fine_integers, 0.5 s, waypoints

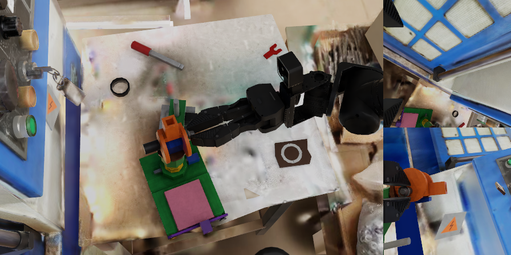R 393 -201 185, 41 91 -5, 87 -41 -28, 19. L 265 234 528, 54 -9 -84, -16 -99 0, 108. Camera 169 35 1039, 26 -26 -93, -71 -71 0
39258,-20064,18454,-16247,-7465,-12830,1933,26529,23386,52773,29578,-2385,8728,10771

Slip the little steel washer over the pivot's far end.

39578,-19752,19402,-18389,-8305,-11771,0,26529,23386,52773,29578,-2385,8728,10780
